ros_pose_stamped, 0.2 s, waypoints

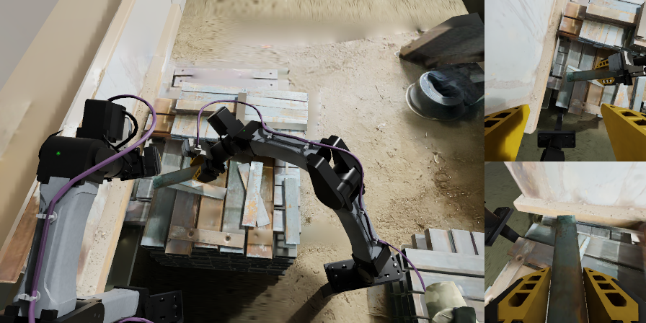R 347 124 106, -10 80 -59, 99 7 -7, 41. L 278 254 294, 45 1 -89, 1 -100 -1, 93. Camera -96 56 889, 50 -8 -86, -17 -99 0
right_pose: {position: {x: 0.3469, y: 0.1240, z: 0.1056}, orientation: {x: -0.619, y: -0.643, z: -0.282, w: 0.352}}
right_gripper: {position: 0.0409}
left_pose: {position: {x: 0.2780, y: 0.2543, z: 0.2943}, orientation: {x: -0.972, y: -0.002, z: -0.233, w: 0.006}}
left_gripper: {position: 0.0930}

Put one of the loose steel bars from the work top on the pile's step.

right_pose: {position: {x: 0.3493, y: 0.1320, z: 0.1349}, orientation: {x: -0.588, y: -0.647, z: -0.319, w: 0.367}}
right_gripper: {position: 0.0000}
left_pose: {position: {x: 0.2780, y: 0.2543, z: 0.2944}, orientation: {x: -0.972, y: -0.002, z: -0.234, w: 0.006}}
